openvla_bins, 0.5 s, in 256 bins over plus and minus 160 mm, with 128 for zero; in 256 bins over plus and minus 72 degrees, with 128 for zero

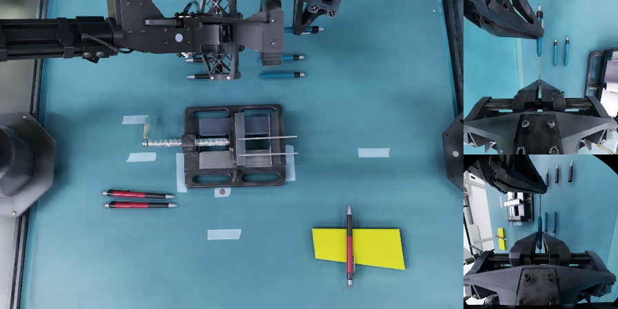R 119 -230 719, -29 65 70, 0 -73 68, 9. L 14 -220 734, 37 -29 88, 4 95 30, 0. Camera 782, -4 -22 -98

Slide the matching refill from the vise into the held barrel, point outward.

128 128 128 128 128 128 0 138 128 127 128 128 127 0
